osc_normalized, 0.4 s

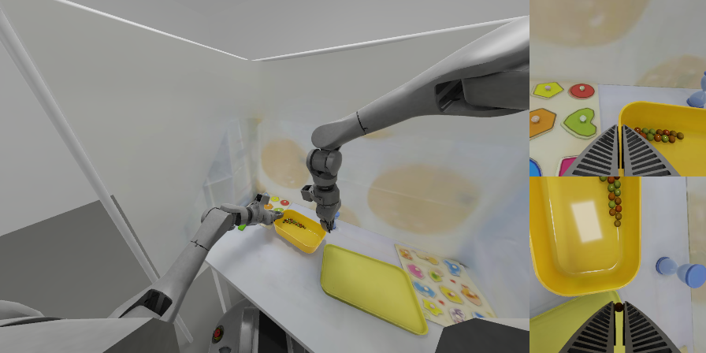R 324 -244 112, 11 -29 -95, 68 -68 29, 10. L 479 -62 53, 57 -66 -49, -68 -71 17, 4. Base. Camera -126 24 592, 89 0 -46, 0 -100 0

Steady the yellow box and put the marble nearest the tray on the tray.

[-0.111, -0.072, -0.080, -0.011, 0.038, -0.020, 0.90, 0.000, 0.000, 0.000, 0.000, 0.000, 0.000, 1.00, 0.000, 0.000, 0.000]
